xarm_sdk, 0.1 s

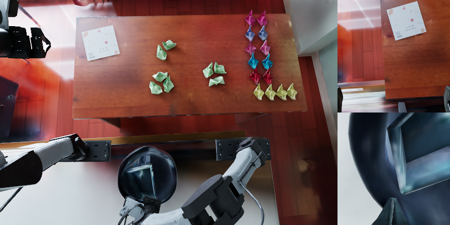R -217 53 5, 4 0 -100, 97 -25 3, 0. L 274 353 380, 47 0 -88, -1 -100 0, 98. Camera 2 3 867, 18 -3 -98, -1 -100 3
right.set_servo_cartesian([-217.5, 52.6, 4.7, 178.0, -0.5, 75.4])
right.set_gripper_position(0)
left.set_servo_cartesian([274.4, 353.4, 379.8, -179.9, -27.8, -0.7])
left.set_gripper_position(850)

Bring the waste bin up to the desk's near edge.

right.set_servo_cartesian([-216.9, 56.5, 15.3, 176.6, -0.8, 75.3])
right.set_gripper_position(163)
